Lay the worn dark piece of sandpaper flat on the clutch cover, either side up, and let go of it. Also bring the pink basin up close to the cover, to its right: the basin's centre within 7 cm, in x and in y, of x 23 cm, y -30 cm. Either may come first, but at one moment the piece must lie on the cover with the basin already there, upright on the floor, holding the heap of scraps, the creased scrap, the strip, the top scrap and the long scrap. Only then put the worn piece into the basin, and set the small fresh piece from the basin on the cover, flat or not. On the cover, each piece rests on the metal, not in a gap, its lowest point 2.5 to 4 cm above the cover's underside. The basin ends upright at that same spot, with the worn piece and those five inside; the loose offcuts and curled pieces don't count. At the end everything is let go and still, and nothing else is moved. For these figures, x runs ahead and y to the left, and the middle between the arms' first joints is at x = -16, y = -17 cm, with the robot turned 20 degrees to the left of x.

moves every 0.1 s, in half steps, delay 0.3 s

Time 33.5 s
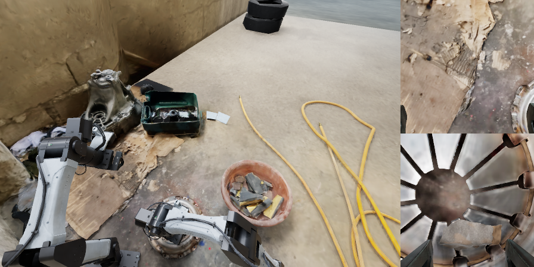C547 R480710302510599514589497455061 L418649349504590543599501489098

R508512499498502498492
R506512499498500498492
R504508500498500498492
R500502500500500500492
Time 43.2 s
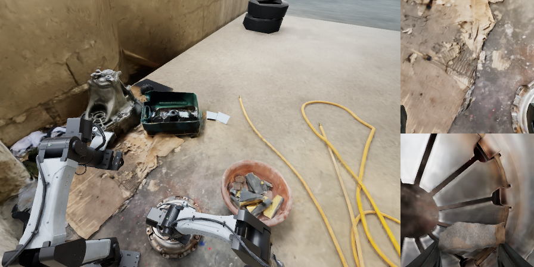C547 R487712302506599512591499458047 L418649349504590543599501489098

R498504502500502502506
R498504502
R498504502
R498504502
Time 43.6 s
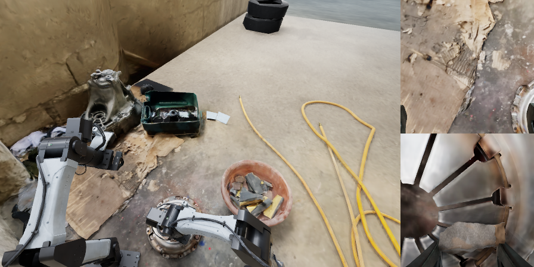C547 R487712302506599512590499457046 L418649349504590543599501489098

R498504502
R498504502
R498504502
R498504502
R502490504
R505476508
R526446524502502500500
R548418539
R583394566
R602378578506498499500
R615382585508494499500
R625398582506490495500
R631418581505488493500
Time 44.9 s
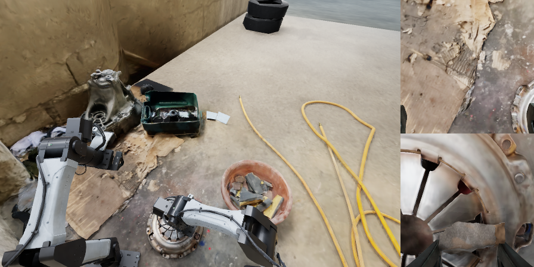C547 R494706309507599510588499453046 L418649349504590543599501489098

R635432583505486491500
R637442583505484491500
R637450583505484491500
R633462581505484491500
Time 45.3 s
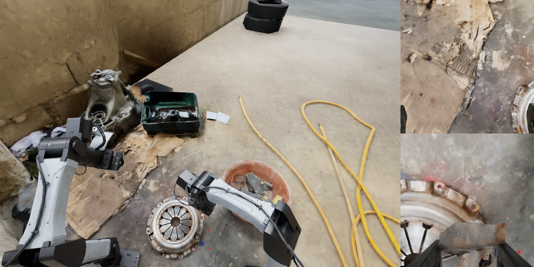C547 R512693324506599512587501450046 L418649349504590543599501489098

R629470584507482493500
R621484584508482495500
R613498589510482495500
R590522581510482497500
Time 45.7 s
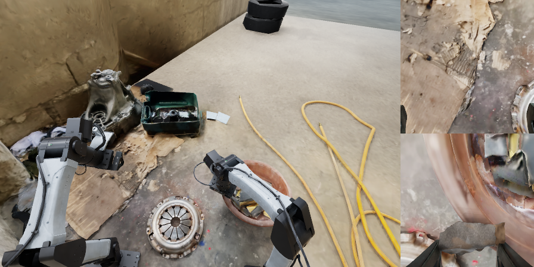C547 R534690339509599511586498449046 L418649349504590543599501489098

R572544573508482497500
R546558554508484497500
R528562541508486497500
R511552531510488499500
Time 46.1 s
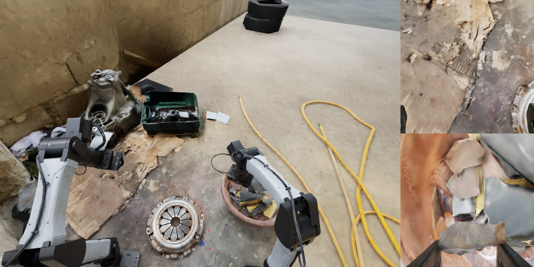C547 R554693351510599512586497449046 L418649349504590543599501489098

R503538528510490501500
R498520524510492501500
R498508522510494501500
R498498516508494499500
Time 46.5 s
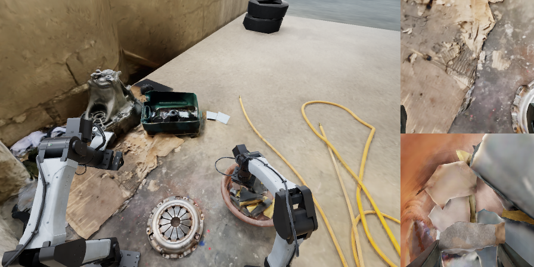C547 R560705355511599512588496453046 L418649349504590543599501489098

R497494512506496499500
R499492510
R499492506
R499492506
